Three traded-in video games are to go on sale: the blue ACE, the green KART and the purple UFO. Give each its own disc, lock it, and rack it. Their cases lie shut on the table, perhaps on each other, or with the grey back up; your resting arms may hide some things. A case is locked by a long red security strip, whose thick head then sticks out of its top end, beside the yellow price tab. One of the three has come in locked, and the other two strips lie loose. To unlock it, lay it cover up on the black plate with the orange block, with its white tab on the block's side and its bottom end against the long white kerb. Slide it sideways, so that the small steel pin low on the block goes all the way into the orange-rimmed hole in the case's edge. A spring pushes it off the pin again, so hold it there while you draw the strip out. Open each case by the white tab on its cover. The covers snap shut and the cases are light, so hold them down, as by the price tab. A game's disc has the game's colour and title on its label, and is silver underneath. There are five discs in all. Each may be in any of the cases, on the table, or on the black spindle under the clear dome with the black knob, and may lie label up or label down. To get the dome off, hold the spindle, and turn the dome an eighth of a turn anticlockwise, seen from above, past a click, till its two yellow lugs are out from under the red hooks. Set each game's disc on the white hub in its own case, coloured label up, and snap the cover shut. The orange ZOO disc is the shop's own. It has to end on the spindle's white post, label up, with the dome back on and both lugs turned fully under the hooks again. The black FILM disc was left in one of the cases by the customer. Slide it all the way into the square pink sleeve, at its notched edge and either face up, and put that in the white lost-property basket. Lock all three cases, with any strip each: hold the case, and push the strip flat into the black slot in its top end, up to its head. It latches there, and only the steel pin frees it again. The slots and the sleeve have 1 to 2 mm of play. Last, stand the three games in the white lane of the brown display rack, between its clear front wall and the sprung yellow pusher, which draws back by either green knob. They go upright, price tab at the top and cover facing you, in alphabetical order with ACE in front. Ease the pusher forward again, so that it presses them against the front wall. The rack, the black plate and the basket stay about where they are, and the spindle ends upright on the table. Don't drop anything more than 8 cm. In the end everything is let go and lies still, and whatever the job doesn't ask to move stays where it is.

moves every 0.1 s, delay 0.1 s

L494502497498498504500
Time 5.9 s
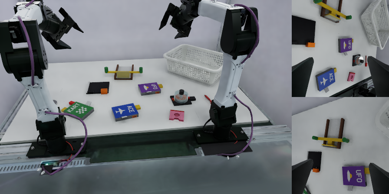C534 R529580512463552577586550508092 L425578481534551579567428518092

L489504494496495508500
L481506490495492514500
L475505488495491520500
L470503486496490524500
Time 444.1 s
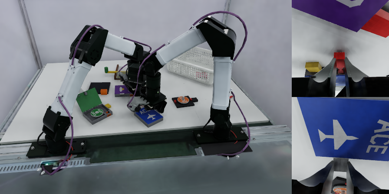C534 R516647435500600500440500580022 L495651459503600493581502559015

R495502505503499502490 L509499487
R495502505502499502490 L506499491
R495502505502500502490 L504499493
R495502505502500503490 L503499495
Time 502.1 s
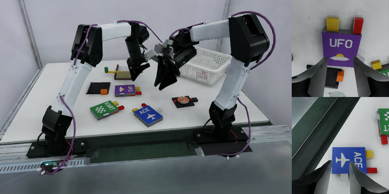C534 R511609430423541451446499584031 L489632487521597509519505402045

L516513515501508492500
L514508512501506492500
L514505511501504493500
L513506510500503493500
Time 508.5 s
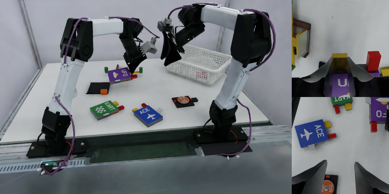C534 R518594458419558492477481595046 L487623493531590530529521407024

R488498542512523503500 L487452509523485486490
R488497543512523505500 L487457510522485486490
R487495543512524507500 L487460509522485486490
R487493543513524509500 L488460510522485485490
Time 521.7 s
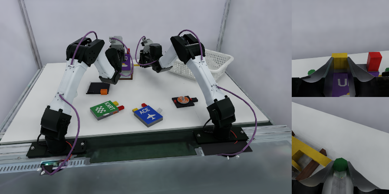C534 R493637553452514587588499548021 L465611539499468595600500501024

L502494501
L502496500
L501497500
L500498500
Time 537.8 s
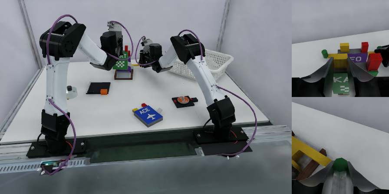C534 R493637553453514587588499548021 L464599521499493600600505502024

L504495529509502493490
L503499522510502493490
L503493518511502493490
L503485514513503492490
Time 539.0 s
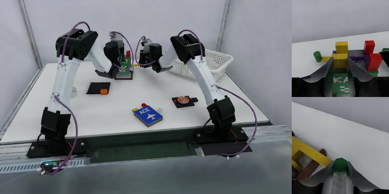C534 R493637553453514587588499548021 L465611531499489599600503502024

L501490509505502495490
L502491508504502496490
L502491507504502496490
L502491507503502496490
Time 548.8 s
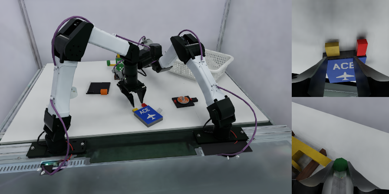C534 R493638553453514587588499548021 L491644447498599510581495559045

L494503493497500504500
L495502497499500503500
L497501499
hold
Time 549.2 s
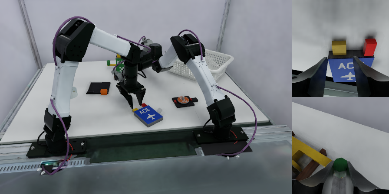C534 R493638553453514587588499548021 L489645445495600507581500559045

hold
L499500502
L499500502
hold
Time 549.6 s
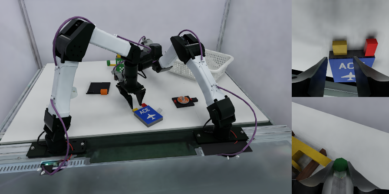C534 R493638553453514587588499548021 L489645445494600507581500559045

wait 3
L500505502
L501509503
L500512503
L499514502501499500500
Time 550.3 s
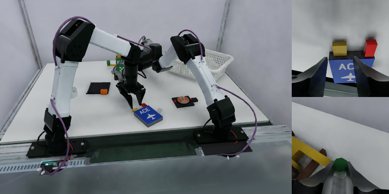C534 R493638553453514587588499548021 L489645445494600508581500559045

L498515501
L497515500500499501500
L498514501
L498515500
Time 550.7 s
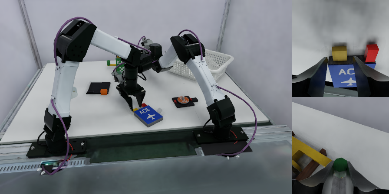C534 R493638553453514587588499548021 L489648445494599509581500559045

L497512499
L497509499
L498507500
L498506500
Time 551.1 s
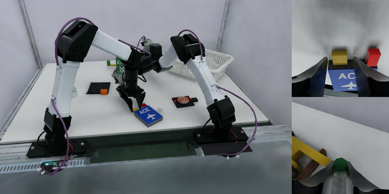C534 R493638553453514587588499548021 L489650445494599509581500559045

L498506500
L497505499
L498504500
L498502500
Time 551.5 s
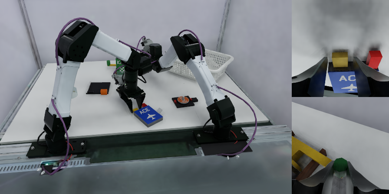C534 R493638553453514587588499548021 L489651445493599508581501559045

hold
hold
L500500501500500500460
L500500501500500500460
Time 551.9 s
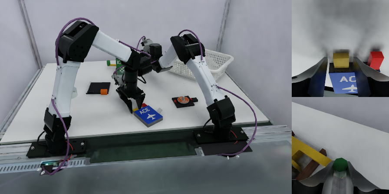C534 R493638553453514587588499548021 L488651445493599508581501559039

L500500500499500500468
L499500500499500501477
L499500499499500501477
L500500499499500501477
L498493498
L496486496498500502490
L495475501501503501490
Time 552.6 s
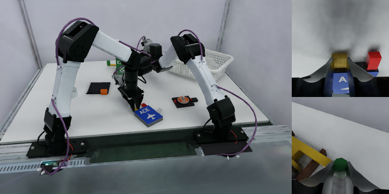C534 R493638553453514587588499548021 L489651445493599508580500559023

L496464506504505499490
L498456515511509494490
L499449521516513491490
L498445524520515489490
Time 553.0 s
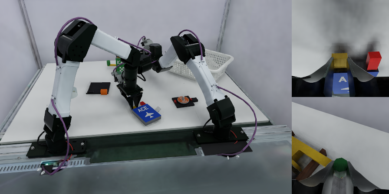C534 R493638553453514587588499548021 L487647446492599510582501557023

L496449524522516490490
L495457523522516492490
L495461524523516493490
L497461526524515493490
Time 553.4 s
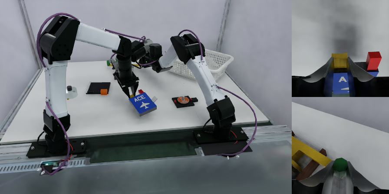C534 R493638553453514587588499548021 L484635452501596526588487545023

L498460527526515493490
L498458529528514493490
L499457530529514494490
L498457532530512495490
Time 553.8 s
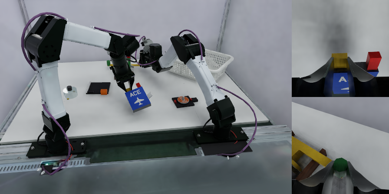C534 R493638553453514587588499548021 L481629457508590542593477530023

L499456533530512495490
L499455533531510496490
L499453533532510496490
L499451534533509497490
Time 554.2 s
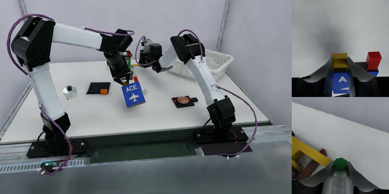C534 R493638553453514587588499548021 L478623463514580558595473515023

L498450534534508497490
L497448535534506498490
L497447535535505499490
L497445535535504499490
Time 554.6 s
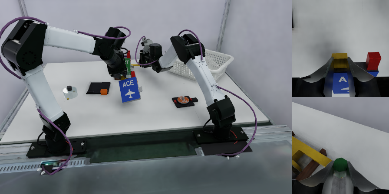C534 R493638553453514587588499548021 L476618470517566573596473502023

L496443535536503499490
L495442535536501499490
L494439534537500500490
L494438534537499500490
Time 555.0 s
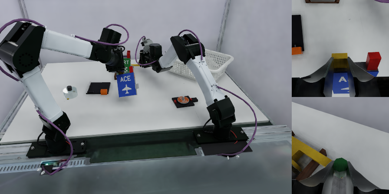C534 R493638553453514587588499548021 L473613477517550585598479493023

L493437533537498500490
L492437533537496500490
L491439532536495500490
L492443531534495501490
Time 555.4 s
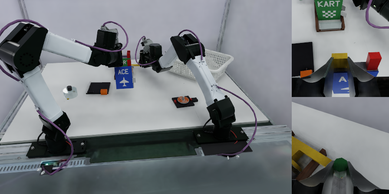C534 R493638553453514587588499548021 L470605485513529595599487490023

L490446530533494502490
L490445530532493502490
L489445530532492501490
L490450532530493501490
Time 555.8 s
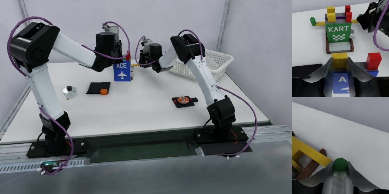C534 R493638553453514587588499548021 L468601494507511599600497493023

L492452535528494500490
L496456537524497498490
L501456538520499496490
L503455537518501495490
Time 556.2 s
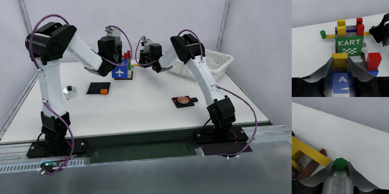C534 R493638553453514587588499548021 L464603505500501600600505500023

L505457537516502494490
L506461536515504494490
L507465535515504494490
L507473530515505495490
